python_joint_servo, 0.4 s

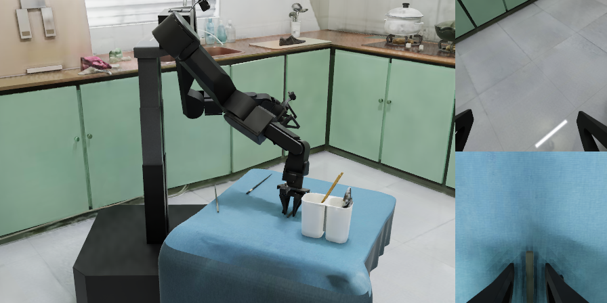R joints -41 -8 -64 -47 -29 -67 0, 507 -344 13, -14 -24 -96, -87 49 1, 28. L joints 6 -8 0 86 0 0 -36, 604 268 160, 82 9 -56, 0 -99 -15, 99. Torso joints 115. Base. Camera 261 -2027 856, 2 94 -34, 100 -2 0
right.servo_j([-0.708, -0.143, -1.113, -0.814, -0.513, -1.175, 0.004])
right.gripper.move(0.028)
left.servo_j([0.097, -0.145, -0.004, 1.505, -0.006, -0.006, -0.631])
left.gripper.move(0.099)
torso.move(0.115)
base.move(0.000, 0.000, 0.000)

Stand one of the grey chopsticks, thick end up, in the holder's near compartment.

right.servo_j([-0.711, -0.141, -1.116, -0.809, -0.517, -1.166, 0.008])
right.gripper.move(0.000)
base.move(0.000, 0.000, -0.001)
